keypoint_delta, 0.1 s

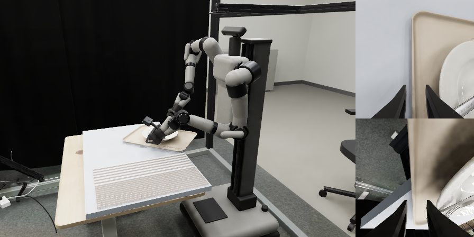R -49 580 1491, -43 90 -9, -35 -25 -90, 24. L -155 576 1240, -67 60 44, 36 -25 90, 23. Camera 627, 0 34 94, 100 0 0

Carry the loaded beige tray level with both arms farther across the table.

R495519496499501507496500498 L503520502503502503500505495
